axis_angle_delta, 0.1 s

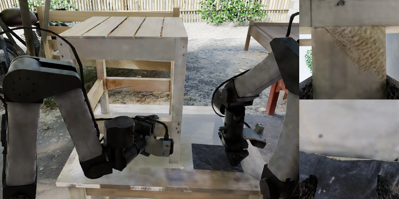R 243 -277 17, 5 -12 -99, -100 2 -5, 70. L 246 -14 137, 87 -49 -5, -4 3 -100, 60. Camera -367 -1 540, 89 0 -45, 0 -100 0

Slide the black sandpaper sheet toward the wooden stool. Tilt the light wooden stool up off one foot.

right position: -2.8 1.4 -0.8; rotation: 0.66 0.73 -0.19 4.8; gripper: 7.0
left gripper: 2.0
